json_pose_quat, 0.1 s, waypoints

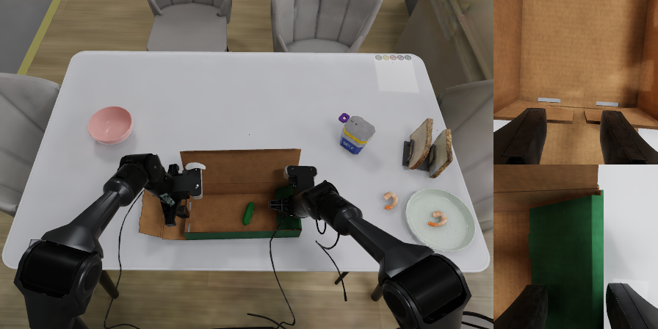R 336 -135 58, 30 11 -95, 1 -99 -12, 38. L 343 145 75, 3 -26 -96, -100 -3 -3, 35. Camera -3 -5 896, 49 -1 -87, -1 -100 1
{"right": {"position": [0.336, -0.135, 0.058], "rotation": [0.058, -0.987, 0.002, -0.153], "gripper": 0.038}, "left": {"position": [0.343, 0.145, 0.075], "rotation": [0.083, 0.711, -0.691, 0.105], "gripper": 0.035}}

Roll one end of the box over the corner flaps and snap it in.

{"right": {"position": [0.344, -0.142, 0.048], "rotation": [0.055, -0.983, -0.011, -0.175], "gripper": 0.022}, "left": {"position": [0.339, 0.147, 0.070], "rotation": [0.088, 0.712, -0.690, 0.094], "gripper": 0.034}}
